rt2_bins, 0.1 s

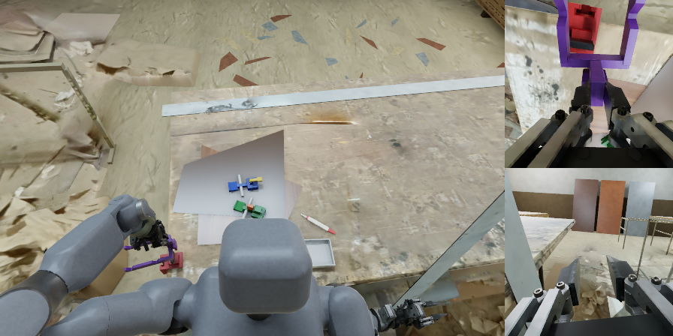R 37 -657 78, 14 -99 0, -97 -14 18, 34. L 237 311 164, 8 -15 -99, 96 28 4, 14. Camera -113 31 1141, 57 -2 -82, 0 -100 2

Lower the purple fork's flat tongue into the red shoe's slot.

0 128 128 128 128 128 128 156 123 137 127 129 131 121 255
